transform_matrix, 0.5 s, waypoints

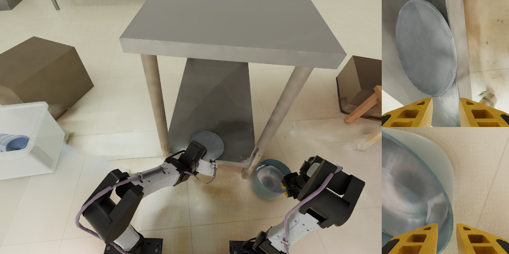R 256 -409 165, 13 6 -99, -96 -25 -14, 15. L 341 0 274, 62 -26 -74, -72 21 -67, 22. Camera -75 19 1036, 62 2 -79, 3 -100 0
right matrix: 0.254 -0.959 0.125 0.256 -0.967 -0.248 0.061 -0.409 -0.027 -0.136 -0.990 0.165; gripper: 0.015
left matrix: -0.329 -0.716 0.615 0.341 -0.942 0.206 -0.264 0.000 0.063 -0.667 -0.743 0.274; gripper: 0.022

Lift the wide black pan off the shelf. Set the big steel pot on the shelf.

right matrix: 0.319 -0.939 0.125 0.254 -0.939 -0.332 -0.094 -0.409 0.130 -0.087 -0.988 0.165; gripper: 0.028
left matrix: -0.330 -0.716 0.615 0.352 -0.942 0.205 -0.266 -0.013 0.065 -0.667 -0.742 0.246
